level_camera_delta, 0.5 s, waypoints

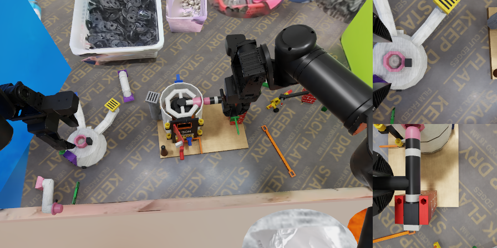R 138 718 377, -1 100 1, 99 1 12, 21. L -332 764 317, 26 97 0, 3 -1 -100, 61. Camera 873, 0 91 42, 100 0 0

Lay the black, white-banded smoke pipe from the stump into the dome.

R483501498499500501479 L500500500500500500501
